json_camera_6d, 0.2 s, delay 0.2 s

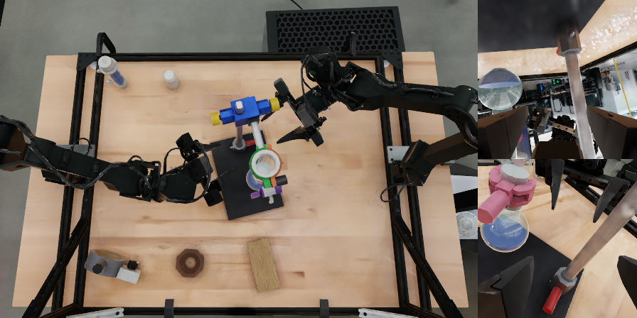R 83 -72 810, -79 53 30, -60 -76 -25, 62. L -39 -1 829, 77 -38 51, -46 -89 2, 62. Camera 949, -1 -21 -98
{"right": {"position": [0.083, -0.072, 0.810], "rotation": [-0.100, 0.377, -0.921, -0.600, -0.761, -0.246], "gripper": 0.062}, "left": {"position": [-0.039, -0.001, 0.829], "rotation": [-0.447, 0.253, 0.858, -0.457, -0.889, 0.024], "gripper": 0.062}}

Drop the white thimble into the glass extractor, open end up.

{"right": {"position": [0.068, -0.090, 0.820], "rotation": [0.008, 0.488, -0.873, -0.568, -0.716, -0.405], "gripper": 0.063}, "left": {"position": [-0.052, -0.022, 0.838], "rotation": [-0.460, 0.319, 0.829, -0.547, -0.837, 0.019], "gripper": 0.062}}
